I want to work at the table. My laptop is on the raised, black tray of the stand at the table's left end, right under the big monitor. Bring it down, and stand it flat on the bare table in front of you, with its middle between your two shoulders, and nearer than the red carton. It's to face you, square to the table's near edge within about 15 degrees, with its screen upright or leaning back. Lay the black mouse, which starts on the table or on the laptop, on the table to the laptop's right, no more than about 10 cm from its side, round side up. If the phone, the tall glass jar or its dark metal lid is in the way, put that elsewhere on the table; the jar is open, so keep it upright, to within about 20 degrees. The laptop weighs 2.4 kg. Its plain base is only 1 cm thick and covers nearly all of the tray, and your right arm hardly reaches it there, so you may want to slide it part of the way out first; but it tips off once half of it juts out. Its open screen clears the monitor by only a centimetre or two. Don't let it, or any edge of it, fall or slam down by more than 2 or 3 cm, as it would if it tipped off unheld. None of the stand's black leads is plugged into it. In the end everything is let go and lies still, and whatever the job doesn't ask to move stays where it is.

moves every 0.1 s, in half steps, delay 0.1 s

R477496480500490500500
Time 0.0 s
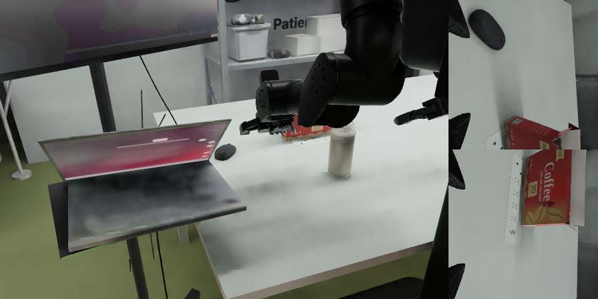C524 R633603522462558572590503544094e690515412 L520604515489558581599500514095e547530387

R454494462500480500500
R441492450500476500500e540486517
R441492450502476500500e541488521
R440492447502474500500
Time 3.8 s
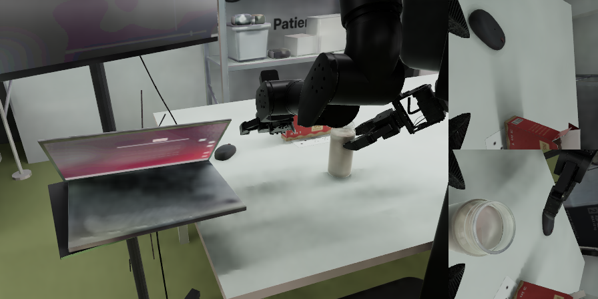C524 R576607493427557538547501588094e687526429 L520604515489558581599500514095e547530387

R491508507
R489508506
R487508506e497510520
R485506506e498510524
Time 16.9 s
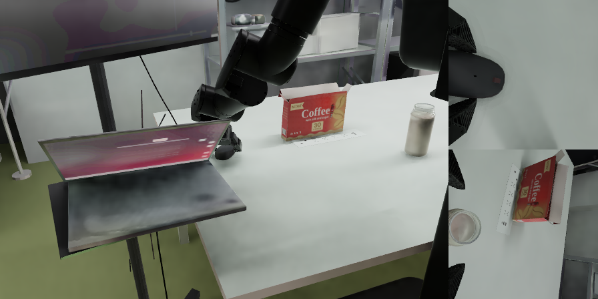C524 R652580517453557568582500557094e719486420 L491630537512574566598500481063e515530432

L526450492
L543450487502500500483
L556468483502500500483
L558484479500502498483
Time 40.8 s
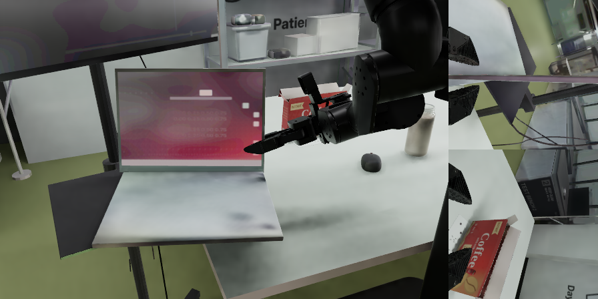C524 R601568521425534557561499580062e710511433 L503588448405529492500526596029e562525380

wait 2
L531496499500508500508
L559492498500518500508
L554494495500516498506
L540494478496518499508
L536490465493524503506
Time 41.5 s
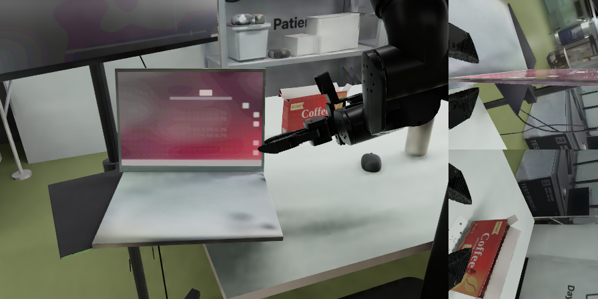C524 R601568521425534557561499580062e710511433 L512587447404529501509527596037e563522376

L522496443489526504505
L504500430487524506500e483446442
L493500434487520506500e489450454
L483500432483518507500
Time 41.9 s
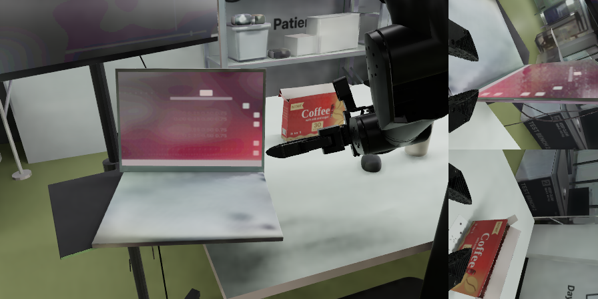C524 R601568521425534557561499580062e710511433 L515586437405526515524534591042e559514367

L473496433478522511500
L477498445482518509500
R477492478495494503500 L479498458485514508500e494466477
R456484458493486505500 L477496466483514507500e499468480
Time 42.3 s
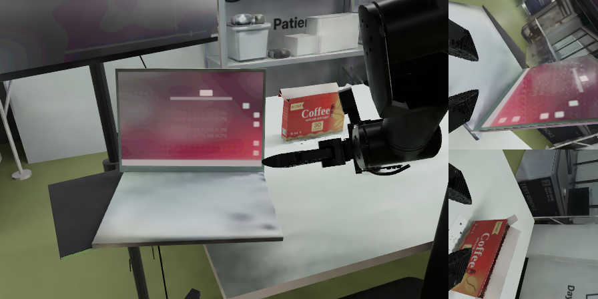C524 R600568521425535556560500580062e710511433 L512586426406524524533546583042e555506360

R444476446493482505500 L473494455478512509500
R467484468497488504500 L480494472487508506500
R465482466497488504500 L480494476489510508500
R457482456493484503500 L476494472484514510500
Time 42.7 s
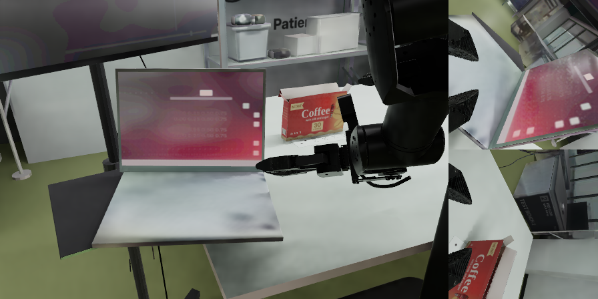C524 R592565513419535548553505585062e710511434 L508585419407523528536556574042e553500356

R446474446493480505500 L472496461480514511500e490472484
R466482470497488504500 L482496475487508506500e504480490
R467484468497488504500 L481498470487508506500
R457482456495484503500 L477496470485512508500
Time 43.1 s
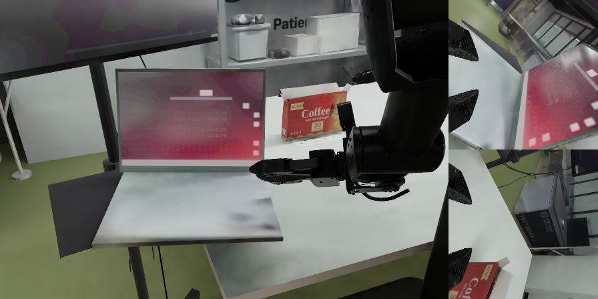C524 R584561505414534538544509590062e710513436 L504585413408521533538566565042e551496354

R446474448493482505500 L472496461480514511500
R464482470495488505500 L482496477487510506500
R464480470497488506500 L482496475487510506500e499482492
R456482458495484503500 L477496470485512508500e499478492
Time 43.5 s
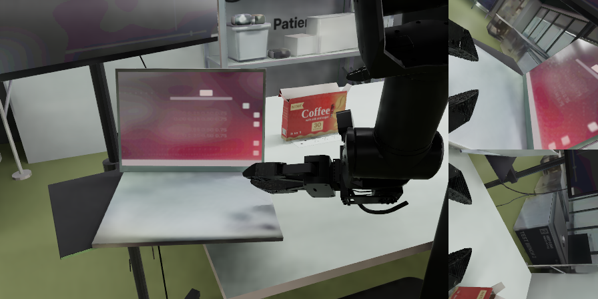C524 R576558497410533528534514593062e708515438 L501584408410521538540574554042e548492353

R446474448493482505500 L471496457480512511500
R462478469497490506500 L480496474487510508500
R463480467497488506500 L482496477487510506500
R457480456495484505500 L478496472483512507500
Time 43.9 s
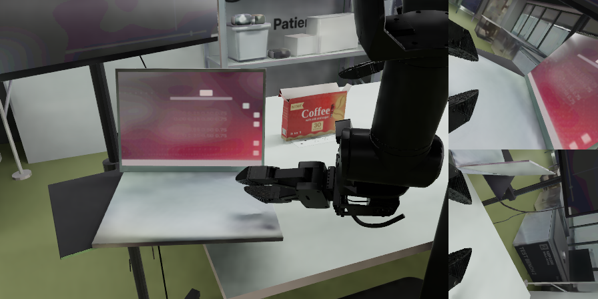C524 R568555489407532518524518595062e705519440 L497584401412520542539581543042e547489351

R447474451493482505500 L472496461480514511500
R464480470495488503500 L480496476489510506500e503488496
R462478469497490506495 L480496476487510506500e505486495
R454480458495486505495 L477494468482510509500
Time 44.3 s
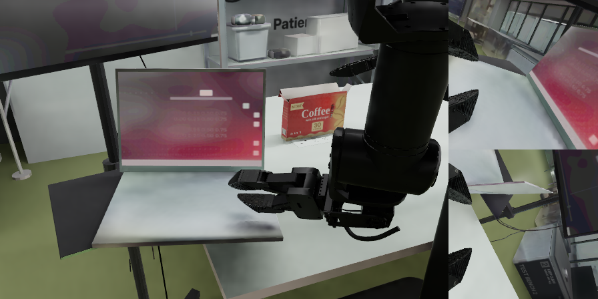C524 R560552481405530507514522596061e700523442 L493583396414521547538587531042e544486350

R444478448493482505500 L472496459478514511500
R464484472497490504500 L482496477489510506500
R462490473499492504500 L480498474487510506500
R449498465497490504500 L479500468483514507500
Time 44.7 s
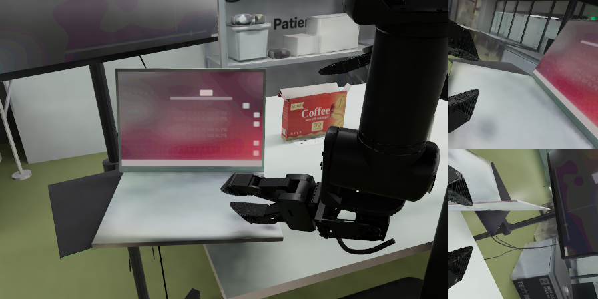C524 R552549473404528498505525597058e694527444 L490583389417522551535592518042e543484350

R438496457495490503500 L472500459480514511500e496494499
R463496476498494502500e470516511 L484500477489508506500e506498499
R459502479 L488510472489508506500
R473508490e481510515 L493508483493508503500e498508502
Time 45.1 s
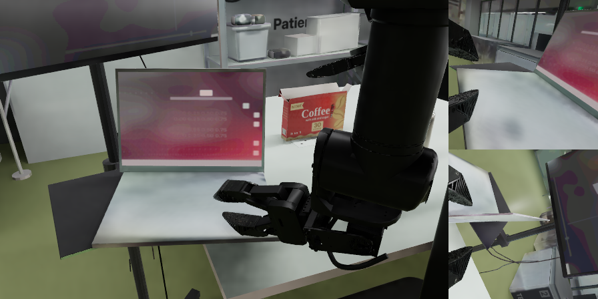C524 R543549467404526493500527596058e687531446 L487583383420524555531595505042e542483350

R485502491e494504523 L493506493e500504502
Re509500530 L495500505e500500500
R502504500e509498530 L497500504e500500500
R476510486 L495510483491506505500
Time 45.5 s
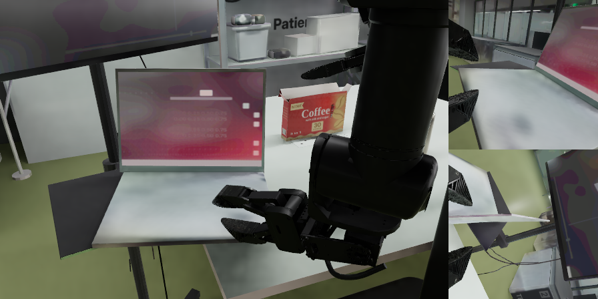C524 R540549466404526493500528596058e685532450 L486584381421524556531595502042e542484350

R474510486e481508517 L495510483491506505500e495508503
R484500489e493504527 L495504491e498504502
R477504492 L496508489493506503500
R481510491e487506520 L496508489493506503500e497508504
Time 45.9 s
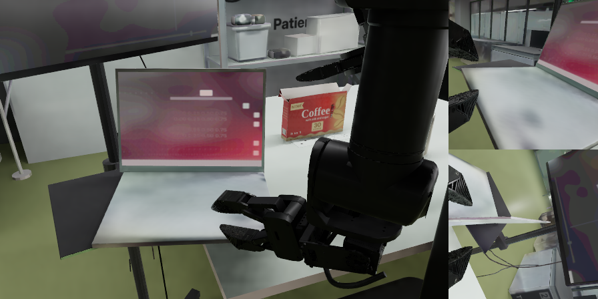C524 R536550464404526493500527596058e682533453 L486586378422525557529596497042e541485350

R483502491 L495508491496504501500
R494500499e496502522 L496502499e502506502
R496502499e501500529 Le502502500
R483508493 L498512488495504503500
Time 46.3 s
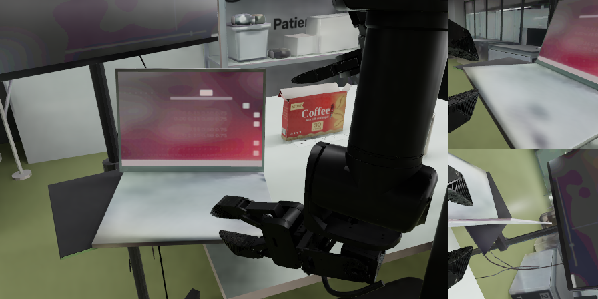C524 R533550463404526492500527596058e680534456 L485587376423526558528596493042e541486351

R485510493e489502520 L500512488495504503500e499514504
R480506489 L501516484494504501500
R477506492 L501518484493506503500
R483506493e485504516 L500514488496504501500e503516507
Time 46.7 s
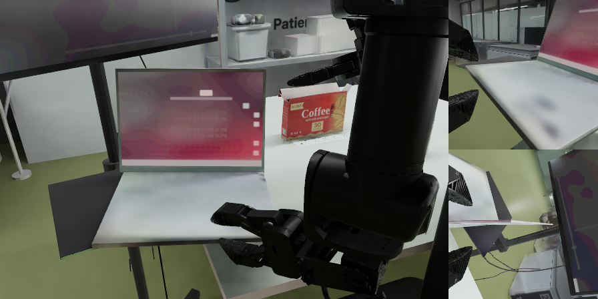C524 R530552461404526492500527596058e678535459 L485589373424527559526596489042e541488351

R485502493 L499512494498504502500
R485506495 L498510489495504503500
R485506493 L498512489496504501500
R487504494 L499510492496504501500
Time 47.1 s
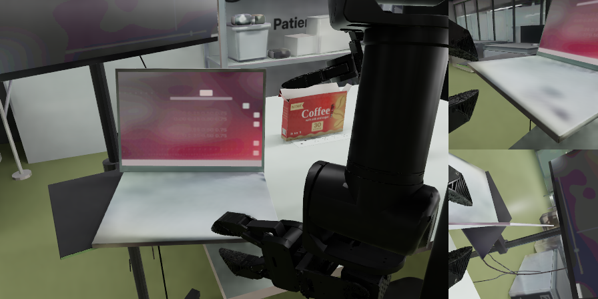C524 R526553460404526492500527596058e674536460 L485592370425528560524596485042e541492353

R487504494 L499510494
R487506496 L499510492496504501500
R487506496 L499512494
R490504496e493500517 L498506498e512512504
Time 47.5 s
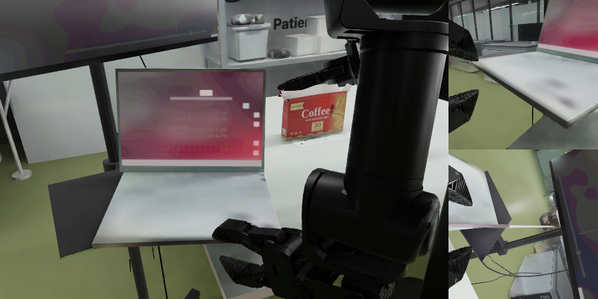C524 R524554459404526492500527596058e672536459 L485594368426529561523596482042e541494354

R496500499e497500518 Le512508502
L494498497
R504504501 L496500499
R502504500
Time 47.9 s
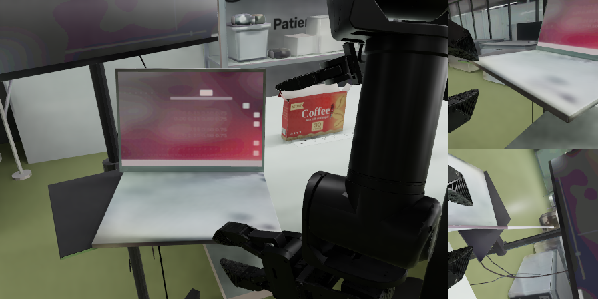C524 R523553458404526492500527596057e671536461 L486594368427530561523596481042e542495354

R502504500
hold
hold
hold
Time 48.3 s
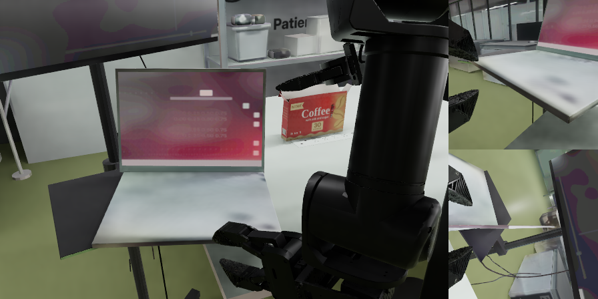C524 R523554459404526492500527596057e670536461 L485594368427529561523596482042e542495354

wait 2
R476510498498500500491
R452518496498500500491
R442514492500500502487
R446508493500500502491
R466504494500498502494
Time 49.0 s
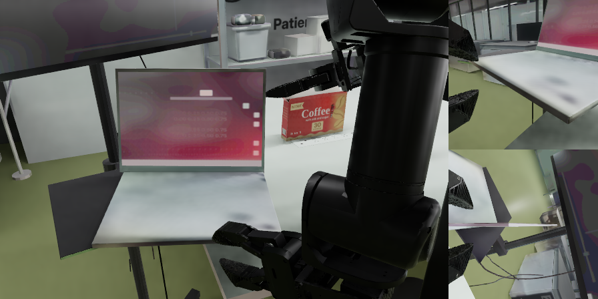C524 R515558458404527493501528596047e664537461 L485594368427529561523596482042e542495354

R470500497500498502492e472500520
R472504497500500500494e472498522
R470502499502500500495
R480498497
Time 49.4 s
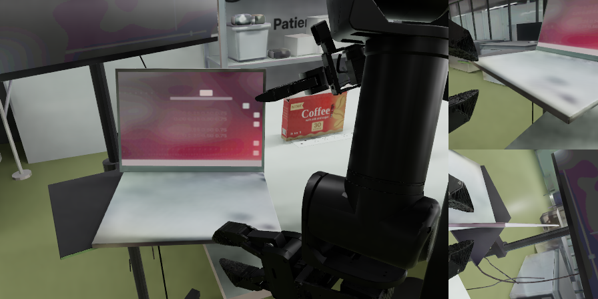C524 R509559458404526492500528596040e658537463 L485594368427529561523596482042e542495354

R484498497500500500493
R484500497500500500494
R482500499500500502495e485498520
R484500499e484496524
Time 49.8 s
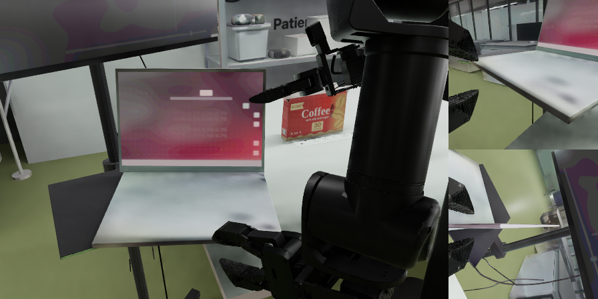C524 R506560457404526493500528596035e655537463 L485594368427529561523596482042e542495354

R484504499
R484500497
R490498496500500500466
R496496499500500500466e494498509
